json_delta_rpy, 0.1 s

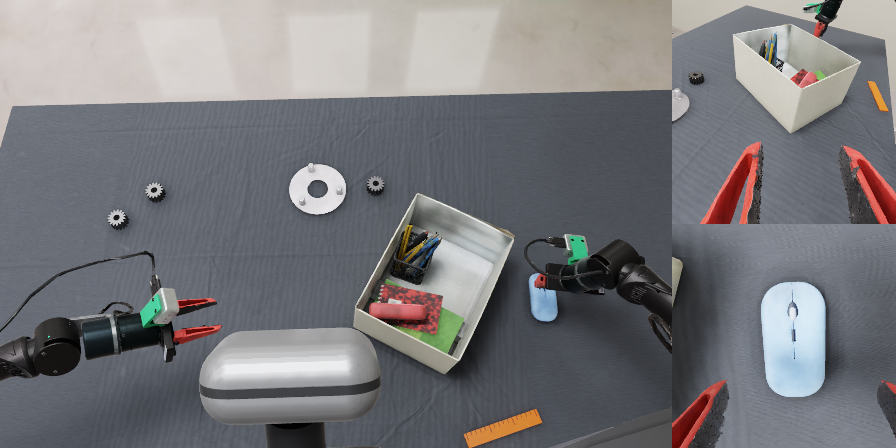R 383 -521 93, 18 0 -98, -15 -99 -3, 81. L 302 158 286, 25 -91 -34, -95 -30 11, 39. Camera 27 -46 1208, 43 -2 -90, -5 -100 0

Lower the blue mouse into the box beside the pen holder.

{"right": {"position": {"x": -1.3, "y": -0.7, "z": -2.7}, "rotation": {"roll": -0.3, "pitch": 0.1, "yaw": 0.8}, "grip": 0.89}, "left": {"grip": 0.44}}
